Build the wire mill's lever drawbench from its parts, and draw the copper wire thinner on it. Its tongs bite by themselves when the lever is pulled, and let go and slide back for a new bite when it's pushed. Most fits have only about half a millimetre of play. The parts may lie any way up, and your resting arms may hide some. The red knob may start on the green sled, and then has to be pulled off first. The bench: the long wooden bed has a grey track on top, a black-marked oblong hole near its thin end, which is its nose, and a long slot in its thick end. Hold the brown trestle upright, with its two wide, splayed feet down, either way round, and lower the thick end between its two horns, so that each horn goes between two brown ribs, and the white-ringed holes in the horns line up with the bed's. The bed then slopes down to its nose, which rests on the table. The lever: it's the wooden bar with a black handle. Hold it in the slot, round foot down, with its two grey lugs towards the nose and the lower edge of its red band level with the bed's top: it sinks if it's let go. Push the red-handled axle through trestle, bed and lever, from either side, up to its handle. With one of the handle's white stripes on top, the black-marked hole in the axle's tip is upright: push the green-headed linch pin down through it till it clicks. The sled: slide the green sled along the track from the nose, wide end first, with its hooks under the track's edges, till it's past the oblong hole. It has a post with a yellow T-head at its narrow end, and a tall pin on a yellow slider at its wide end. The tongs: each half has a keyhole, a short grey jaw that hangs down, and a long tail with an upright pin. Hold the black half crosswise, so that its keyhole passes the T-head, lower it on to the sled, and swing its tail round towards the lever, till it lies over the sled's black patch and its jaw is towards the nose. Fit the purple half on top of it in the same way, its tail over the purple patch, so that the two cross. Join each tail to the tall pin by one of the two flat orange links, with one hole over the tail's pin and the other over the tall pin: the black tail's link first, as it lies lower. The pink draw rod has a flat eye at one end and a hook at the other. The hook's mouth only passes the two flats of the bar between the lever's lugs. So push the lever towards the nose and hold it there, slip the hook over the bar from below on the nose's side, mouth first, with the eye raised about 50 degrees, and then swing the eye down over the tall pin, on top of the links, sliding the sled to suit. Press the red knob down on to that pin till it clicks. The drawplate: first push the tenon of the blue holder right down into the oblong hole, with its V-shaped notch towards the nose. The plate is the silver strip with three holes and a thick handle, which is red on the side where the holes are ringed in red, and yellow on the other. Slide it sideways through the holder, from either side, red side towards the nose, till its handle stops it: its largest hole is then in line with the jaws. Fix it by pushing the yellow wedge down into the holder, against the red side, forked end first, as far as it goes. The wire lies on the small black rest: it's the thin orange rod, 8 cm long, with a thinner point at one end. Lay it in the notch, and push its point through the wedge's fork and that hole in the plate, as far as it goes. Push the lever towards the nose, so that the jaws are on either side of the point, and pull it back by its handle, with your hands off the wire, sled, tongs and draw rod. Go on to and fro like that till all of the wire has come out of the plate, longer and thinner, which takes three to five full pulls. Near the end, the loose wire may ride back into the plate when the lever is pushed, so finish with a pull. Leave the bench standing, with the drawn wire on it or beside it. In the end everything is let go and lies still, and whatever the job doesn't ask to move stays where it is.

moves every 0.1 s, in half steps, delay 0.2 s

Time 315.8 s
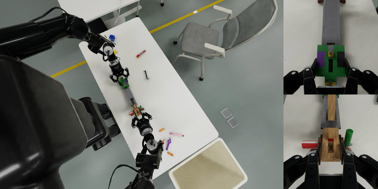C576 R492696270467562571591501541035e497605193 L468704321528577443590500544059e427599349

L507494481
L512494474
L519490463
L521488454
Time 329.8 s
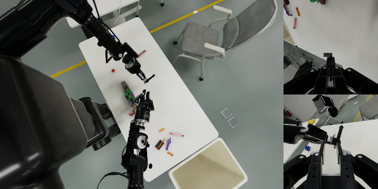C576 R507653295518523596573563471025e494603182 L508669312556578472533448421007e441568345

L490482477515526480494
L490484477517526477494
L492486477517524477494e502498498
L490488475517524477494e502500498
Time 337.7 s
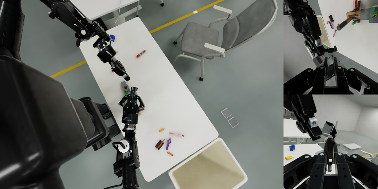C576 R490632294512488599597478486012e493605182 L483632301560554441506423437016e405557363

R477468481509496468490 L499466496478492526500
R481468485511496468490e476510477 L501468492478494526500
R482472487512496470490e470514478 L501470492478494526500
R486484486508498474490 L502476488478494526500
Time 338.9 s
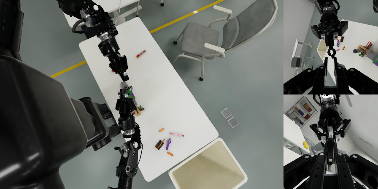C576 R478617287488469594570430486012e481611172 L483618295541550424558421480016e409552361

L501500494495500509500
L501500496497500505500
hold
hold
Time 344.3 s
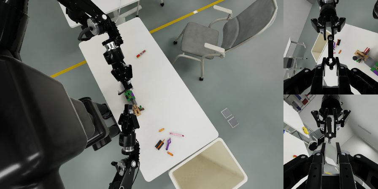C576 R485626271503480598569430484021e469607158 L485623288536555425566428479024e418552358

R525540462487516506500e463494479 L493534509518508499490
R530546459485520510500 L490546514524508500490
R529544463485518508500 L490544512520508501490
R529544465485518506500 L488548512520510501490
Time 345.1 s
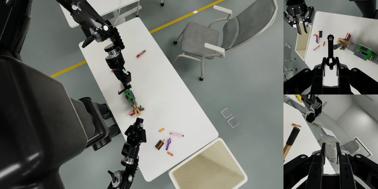C576 R498642257529501596571433479021e460603151 L482639293529574440562437453024e423552356

R525534476489518506500 L486564516519510503490
R519528479489516506500 L486564516519510503490
R517524481489516508500 L484568517521510503490e525532492
R514522486491514505500 L484568515519510503490e523534492
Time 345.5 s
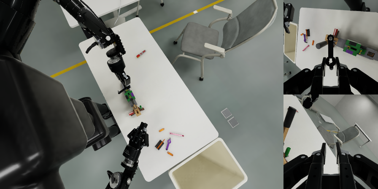C576 R503649251541511591572434476021e457603150 L479651297524582449559446441024e428555354

R512520486493512505500e478506501 L486568512517510506490
R512516488493512505500e478506501 L486572514521512505490
R509512491493512505500 L487560510517510504490
R507510493495510505500 L489558506517512506490
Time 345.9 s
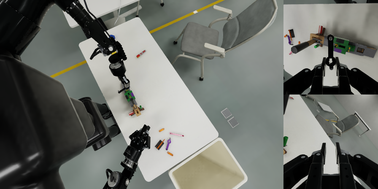C576 R508655247550520584571435473021e454603150 L477667301519590462555458428024e434561351

R505510493495510505500 L491560509519512505490
R504506497496508503500 L492542503513508504490
R502504500496506503500 L492536501511506504490
R502504498496504503500 L497538505510508502490
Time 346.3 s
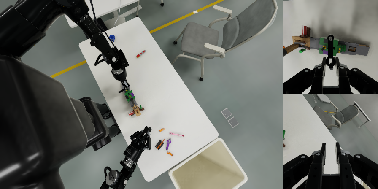C576 R509657246556526579571436471021e452603150 L475678304514595472550469419024e440567347

R502504498498504502500 L494534501509508503490
L494528501509506503490
L498522500509506503490
R500500500498502500500 L498520498507504503490
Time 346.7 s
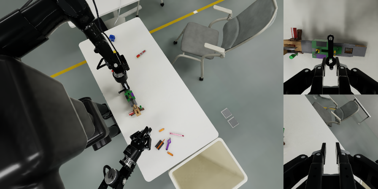C576 R510658245558528577571437470021e451603150 L474685305511597478547476415024e443571343

L498516498e502518498
L496514499504504501490e500518498
L498514500504504501490
L498514498504504501490
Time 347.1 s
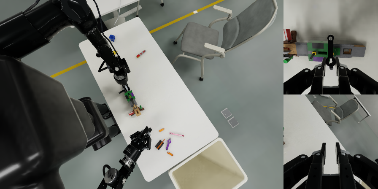C576 R510658245558529576571436469021e451604150 L474688305509598482545480413024e445574341

L498512498
L498510498502502502490
L500506500
hold
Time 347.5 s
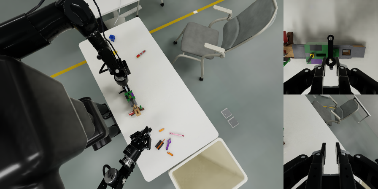C576 R510658245558529576571436469021e451604150 L473690305508598484544482412024e446575341

hold
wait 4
L498502498500500502490
L496504499
L498506498501500504490
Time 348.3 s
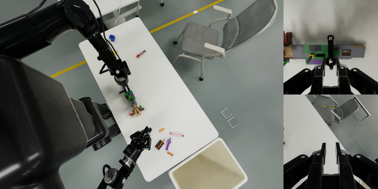C576 R510658245558529576571436469021e451604150 L473691305507599485543483411024e446576340

L496506499503500506490
L500506498
L499506496
L500508498
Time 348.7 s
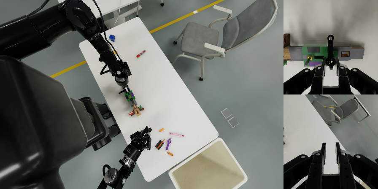C576 R510658245558529576571436469021e451604150 L473692305505599486544486411024e447577339

L500508498
L502508498
L500506498
L499508496
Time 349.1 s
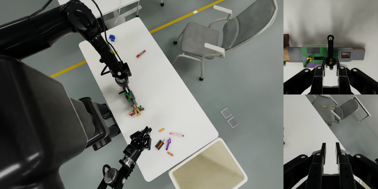C576 R510658245558529576571436469021e451604150 L473693305504599486544486411024e447578338

L499510496
L499512496
L500510498
L500508498e495514505
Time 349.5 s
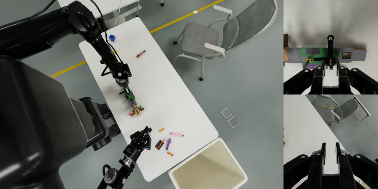C576 R510658245558529576571436469021e451604150 L473695304505599487544486411024e447580338

L502508498e493514505
L500504498
hold
hold
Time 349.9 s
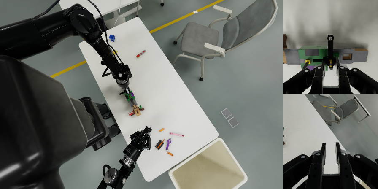C576 R510658245558529576571436469021e451604150 L473696304504599486544486411024e447582338

hold
L502500500498490500490
L502500502498480502490
L502500502497472505490
L502500500497470505490
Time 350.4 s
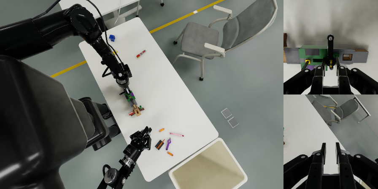C576 R510658245558529576571436469021e451604150 L473696304505599486546486412024e446582338

L500500500499468504490
L500500500499468504490
L500500500497468505490
L500500502497468505490
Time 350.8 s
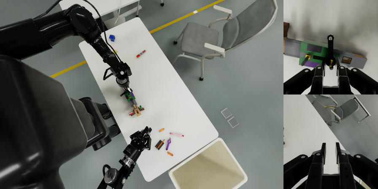C576 R510658245558529576571436469021e451604150 L474696304504599486564486424024e445584340

L500500502497468507490e504496497
L500502502497466507490e507494493
L504500501499468504490
L504500499499470504490
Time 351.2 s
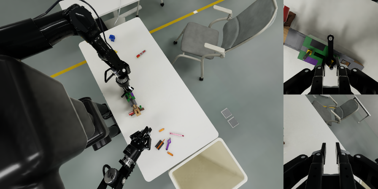C576 R510658245558529576571436469021e451604150 L473696304503599484582488445024e444584341

L502500500499468504490
L500500500499468504490
L500500500497468505490e500496500
L500500500497468505490e502496498
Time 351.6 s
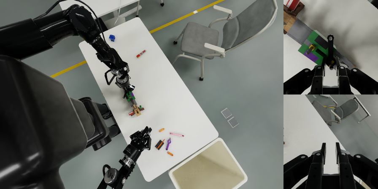C576 R510658245558529576571436469021e451604150 L474696304504599484593490465024e444585341

L501500504501476504490
L500500502501484504490
L502500500498490502490
L502498500500492500490
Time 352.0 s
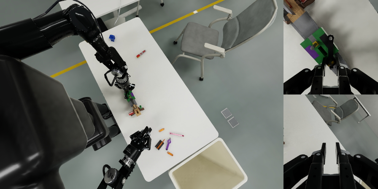C576 R510658245558529576571436469021e451604150 L474697304504598483598493484024e443585341

Le505492495
Le507492495
hold
hold
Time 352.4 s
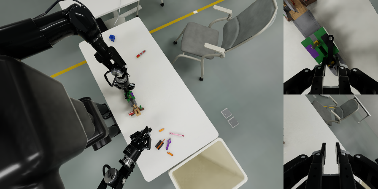C576 R510658245558529576571436469021e451604150 L474697304504598483599494489024e443585341

hold
hold
hold
R502502500495498497505 L500500500500500500514
R502504500489498496505 L500500500500500500506
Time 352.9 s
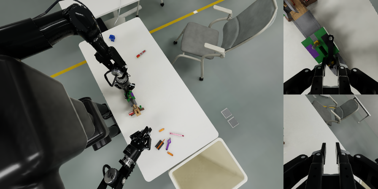C576 R510658245558529576571436469021e451603150 L474696304504598483599494488024e444584341

R504506499483494492500
R506506499478492491500
R510510499472490488500 L501484504
R510510499468488487500 L499466506
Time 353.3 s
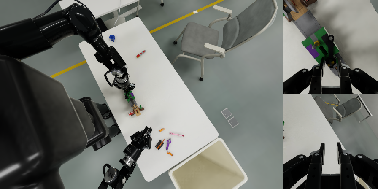C576 R510659245558534574569431477025e452603150 L474696304504598483599494488030e444583341

R512512498466486487500 L502446512493502497500e494444517
R514514500466484487500 L502436512487506494500e487436524
R516514500470484486500 L506426513484510490500
R518514499472484488500 L505424509480512487500
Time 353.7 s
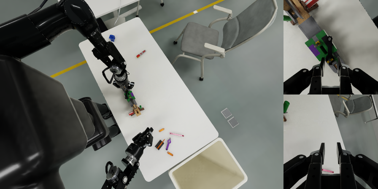C576 R512663244555546569564423501025e458601149 L473689304504598479599493487030e443577344

R512510498481488493500 L505442509484508490500
R514508500483490492500 L505442507484506490500
R514516498477488493500 L502432500482510489500
R516512500479488493500 L505434503484508488500e468456517
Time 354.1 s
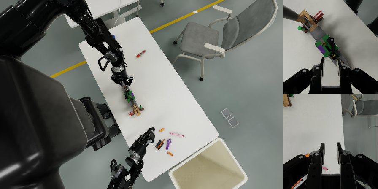C576 R514666244552555566558421521025e464600150 L474675305509594466597484481030e437567350

R516512498480486491500 L507432503484508488500e470456513
R516516496478486491500 L504428501482510487500
R518518495479488493500 L507428503482508487500
R520516497479486493500 L506428501484508486500
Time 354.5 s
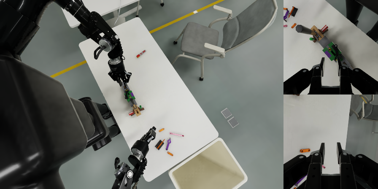C576 R516669244549561562552422536025e468600152 L473664303512588454594475477030e431560353

R520518497479484493500 L504426499484508486500
R520516497479486495500 L504428499484508486500
R520518497479484495500 L504428499481508485500
R522518497479482493500 L504426497481508485500
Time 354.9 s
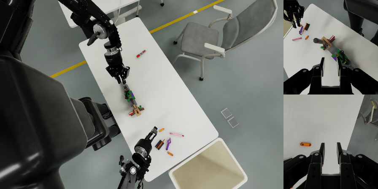C576 R519674243545570556543428554025e474599155 L474647302516579441589462474030e422554357

R521518495481486495500 L504434499484506486500e472478502
R522520497479482495500 L506434499483506484500e474482504
R522526499475478496500 L506430497481508481500
R518516501483486496500 L506452501486504486500
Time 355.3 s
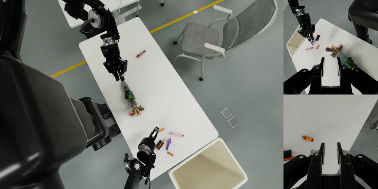C576 R522679242541576550534436569025e479599158 L473632301519568429583450475030e416551359

R518516501483484496500 L502462502488502488500
R518528497475476496500e539492533 L502454498484504486500
R526530498473474496500e546490540 L502456500481504485500
R531526501473472496500 L502466502484504486500
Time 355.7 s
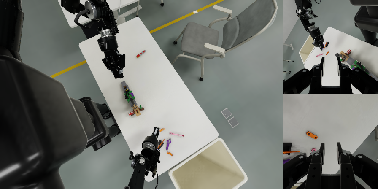C576 R524684241536583543522448582025e485599162 L474621300523557421576439477030e411551360

R531528501475472498500 L500478502488504488500
R527530502476472500500 L502482502490502489500e484526513
R524530500476472500500 L500488502491500493500e483526511
R523530505476470500500 L499494504491500495500
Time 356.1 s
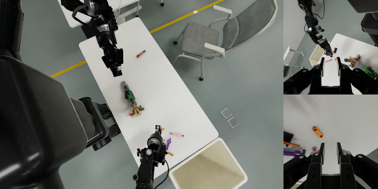C576 R529691240529590533504465593025e492598171 L474614299525546415568429482030e408553361

R521532503476470502500e533492560 L499496504495500497500
R519530505478470503500e532490562
R519512507488482500500
R515510506490484500500
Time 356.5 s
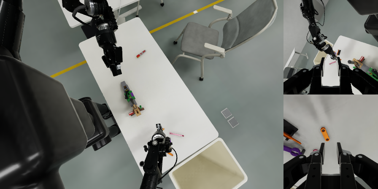C576 R532699239522595522483482597025e497598180 L474612300526541413566426485030e407556363

R508518499486480502500 Le493514505
R510518502486482502500 Le493516505
R507510505492490501500
R505508505494490503500
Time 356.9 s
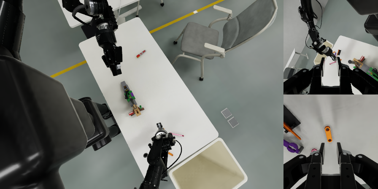C576 R534702238518597515470491595025e500598188 L474612300526541412565426484030e406557363

R506510501492488503500
R508512501492488503500
R507512503492486503500
R506510501492488501500e505498536
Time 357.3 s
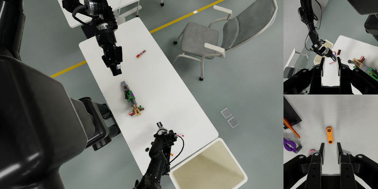C576 R535704239515598511463495593025e500599193 L474612300526541413565426485030e405558363

R503504504496494501500 Le494514503
R505500503 Le496514503
hold
hold
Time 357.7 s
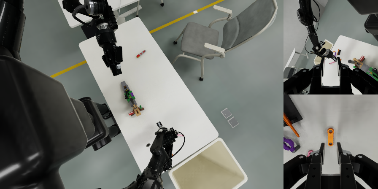C576 R535706239513599508457498590025e501599198 L474612300526541413565426484030e405559363

hold
hold
hold
hold
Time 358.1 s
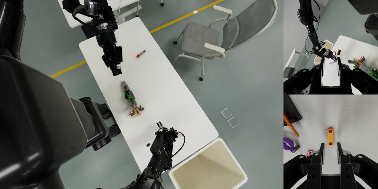C576 R535706239513599509457498590025e501599198 L474612300526541413565426485030e405559364

hold
hold
R498504500
R498510500
R498510500
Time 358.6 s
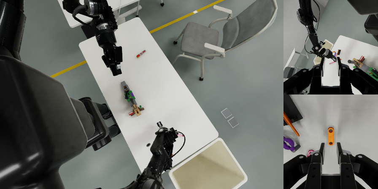C576 R536706239513599508457498590025e501599198 L474612300526541413565426485030e405560364

R498512500498500500500
R500514500
R498510500
R498510500
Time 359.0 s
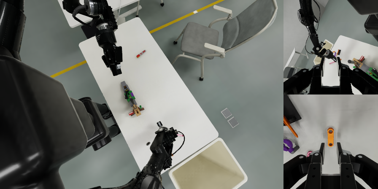C576 R536708239513599508457498590025e500600200 L474612300526541413565426485030e405560364

R500514500
R498512498
R498510498
R500512500
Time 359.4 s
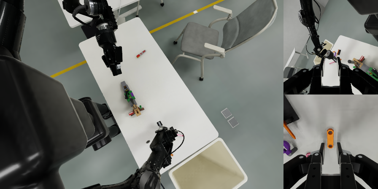C576 R536710239513599508457498590025e499602202 L474612300526541413565426485030e405560364

R500510500
R500508500
R504508497
R502506498
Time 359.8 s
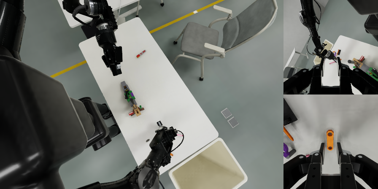C576 R536711239513599508457498590025e499603204 L474612300526541413565426485030e405560364

hold
hold
hold
R498502498500500500474
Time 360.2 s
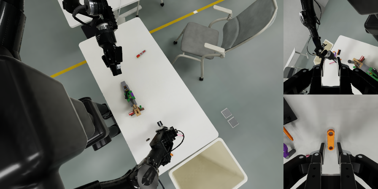C576 R537712239513599508457498590025e498603206 L474612300526541413565426485030e405560364

R500502498500500500474
R500500500500500500486
R500500500500500500489
R500500500500500500489
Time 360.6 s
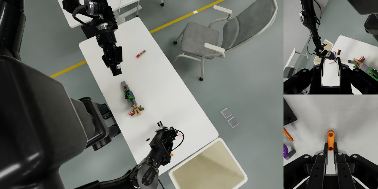C576 R537712239513599508457498590012e498603205 L474612300526541413565426485030e405560364

R500500500500500500489
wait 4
R500482500 L508502483498500498500
R500464500 L515502467
R505454503507502505490 L512506462
R503454504512502512490 L509506468
R495452509519504519490 L507506479
